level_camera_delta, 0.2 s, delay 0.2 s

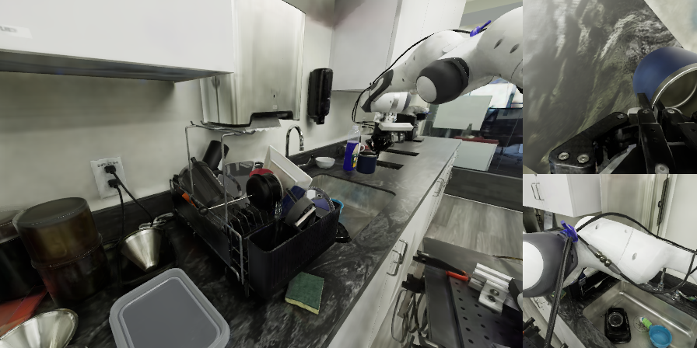R 586 271 996, -2 100 3, -100 -2 2, 6. Camera 402, 0 34 94, 100 1 0

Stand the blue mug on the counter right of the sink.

R507540514500502504494
